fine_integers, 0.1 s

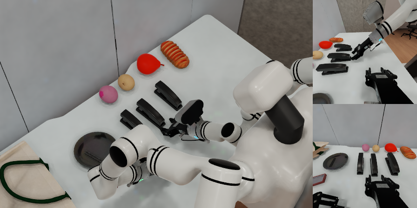R 404 -18 32, 76 7 -65, 9 -100 0, 47. L 291 88 41, -2 -77 -64, -100 3 0, 47. Camera -230 621 1426, 43 -39 -82, -68 -74 0
40401,-1779,3246,-28130,-1252,-12993,4660,29148,8820,4108,16753,-17212,7777,4722

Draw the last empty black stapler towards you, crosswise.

39752,-4665,4122,-28190,-1062,-13133,4774,29172,8815,4114,16746,-17211,7789,4806
